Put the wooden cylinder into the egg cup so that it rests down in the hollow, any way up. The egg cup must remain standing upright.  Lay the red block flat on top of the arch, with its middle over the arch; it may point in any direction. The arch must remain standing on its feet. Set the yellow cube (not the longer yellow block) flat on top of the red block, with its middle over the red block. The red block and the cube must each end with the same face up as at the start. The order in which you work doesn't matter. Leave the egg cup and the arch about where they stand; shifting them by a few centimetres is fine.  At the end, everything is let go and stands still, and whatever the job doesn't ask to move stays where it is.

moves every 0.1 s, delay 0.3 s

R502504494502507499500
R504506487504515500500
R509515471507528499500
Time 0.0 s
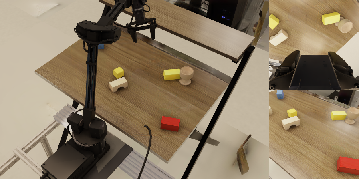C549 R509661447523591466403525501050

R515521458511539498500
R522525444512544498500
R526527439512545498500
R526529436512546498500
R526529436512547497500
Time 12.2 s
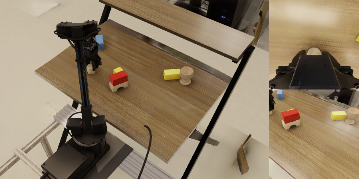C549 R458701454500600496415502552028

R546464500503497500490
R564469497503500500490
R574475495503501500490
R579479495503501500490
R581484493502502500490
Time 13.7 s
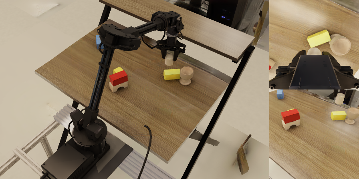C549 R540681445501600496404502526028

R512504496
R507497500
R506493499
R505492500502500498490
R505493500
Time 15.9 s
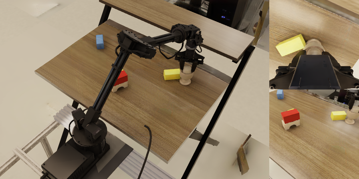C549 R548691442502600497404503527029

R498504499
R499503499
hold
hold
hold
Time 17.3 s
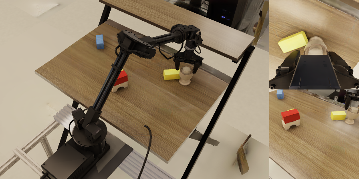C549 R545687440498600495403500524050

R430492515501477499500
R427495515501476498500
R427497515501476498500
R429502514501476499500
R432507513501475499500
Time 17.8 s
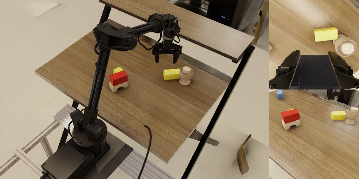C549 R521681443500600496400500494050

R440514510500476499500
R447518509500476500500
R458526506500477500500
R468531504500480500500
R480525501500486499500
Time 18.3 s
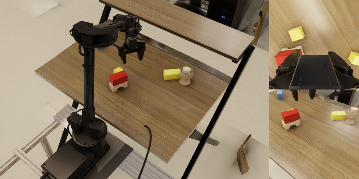C549 R493686448501600497409500458050

R489521499498491500500
R495510499499495500500
R497504499
R497501499
R498500500
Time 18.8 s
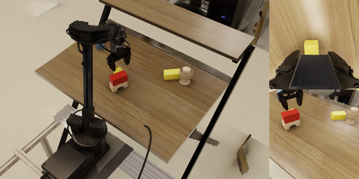C549 R485695449502600499420502440050

R498501500
R498500500
hold
R498501499
hold
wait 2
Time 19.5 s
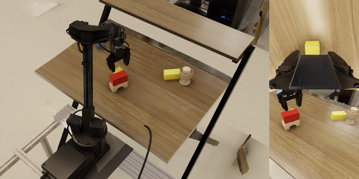C549 R485695449502600499420502440050

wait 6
R499507500
R498514500
R498519499
R498521498
R499516499
R500511499
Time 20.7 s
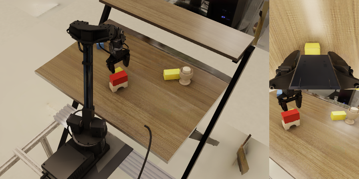C549 R484699450503600501421503439050

R500505499
R500502499
R500501500499500500460
R500501500499500500460
R500501500500500500463
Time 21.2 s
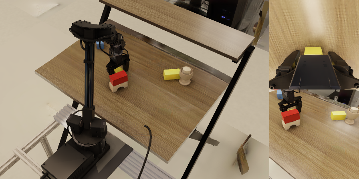C549 R484704449503600500421502439044

R500501499500500500471
R500501500500501500471
R500501500500500500471
hold
hold
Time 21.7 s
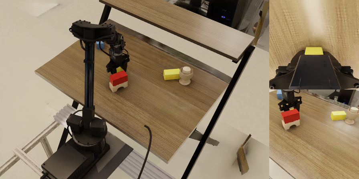C549 R484704449503600499421502439030

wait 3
R500493500
R500485500
R500464500
R500448500
R501442497
R502444493504500499490
R504469478
R506492467
R504505469
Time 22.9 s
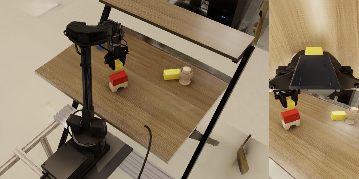C549 R483687445501600495421498439030

R507507479
R505501492
R504498497
R503496500
R503496500
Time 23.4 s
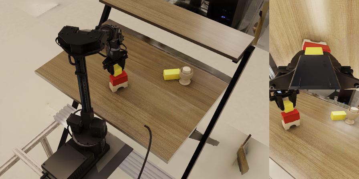C549 R483687435501600496421499438030

R503496500
R503497500
R502498500
hold
hold
hold
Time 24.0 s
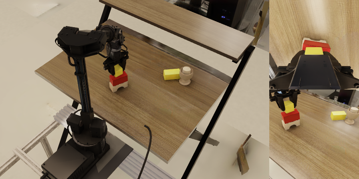C549 R484686435502600497421500439030

R501505499
R502511498
R501512498
R500511498
R499506499
R499504499
R499503499499500500521
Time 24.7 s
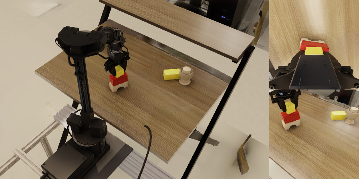C549 R485688435503600500421502439030

R500503499499500500521
R500503499499500501518
R500502499
hold
hold
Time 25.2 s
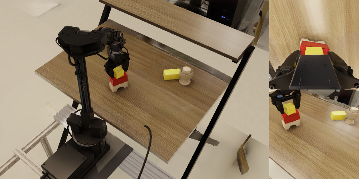C549 R485689435503600500421502438050

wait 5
R500492500
R499485500
R500474502
R500468501
R502468504503501499500
R501474503
R501484502
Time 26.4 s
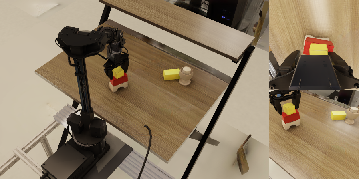C549 R484684433501600495421498438050

R501492502
R501495502
R501496502
R501496502
R501496502
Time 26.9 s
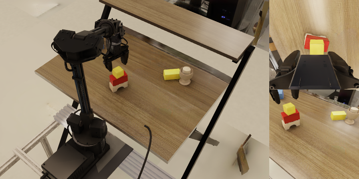C549 R484679434501600497421499438050

R501497501
hold
hold
hold
hold
hold
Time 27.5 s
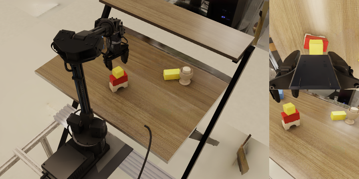C549 R484678434501600498421499438050

hold
hold
hold
hold
hold
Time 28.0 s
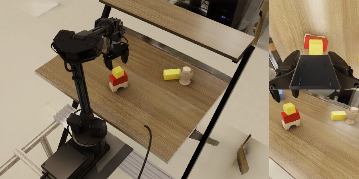C549 R484678434501600498421500438050

hold
hold
hold
hold
hold
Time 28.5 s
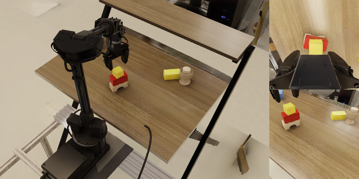C549 R484678434501600498421500438050

done
